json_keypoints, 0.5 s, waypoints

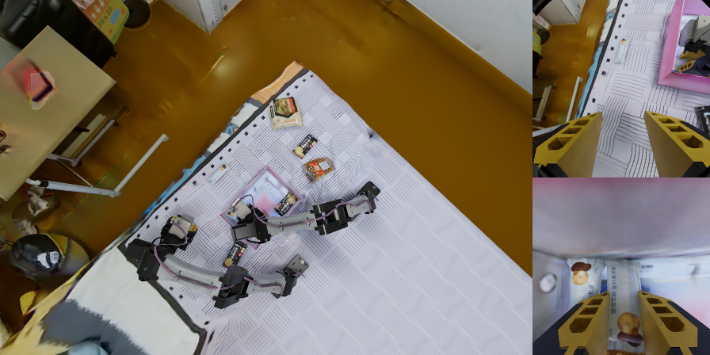R 335 169 21, 54 0 -84, 3 -100 1, 30. L 450 350 175, 30 -52 -80, -94 -31 -15, 54. Camera 281 84 1085, 9 -8 -99, -70 -71 0
{"right": {"points": [269.8, 168.7, 122.3, 334.0, 193.9, 21.1, 335.4, 144.4, 21.7]}, "left": {"points": [413.9, 412.6, 270.6, 414.8, 338.5, 169.2, 484.3, 361.3, 180.2]}}

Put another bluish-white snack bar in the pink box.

{"right": {"points": [270.1, 166.4, 123.2, 333.0, 199.6, 21.4, 335.3, 135.1, 22.1]}, "left": {"points": [413.9, 412.6, 270.7, 414.6, 338.5, 169.2, 484.5, 361.3, 180.3]}}
